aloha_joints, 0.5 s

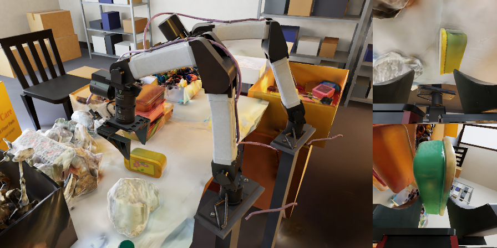R joints 42 116 113 -31 22 -78, 481 71 278, 82 23 -52, 49 18 85, 49. L joints 19 97 79 -62 -2 1, 288 338 117, 14 8 -99, 32 -95 -3, 86. Camera -267 728 589, 57 -65 -51, -75 -66 0
[0.338, 1.699, 1.374, -1.089, -0.028, 0.022, 0.99, 0.735, 2.019, 1.968, -0.542, 0.391, -1.359, 0.56]

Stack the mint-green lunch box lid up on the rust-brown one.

[0.338, 1.699, 1.374, -1.089, -0.028, 0.022, 1.00, 0.744, 2.092, 1.967, -0.446, 0.404, -1.361, 0.07]
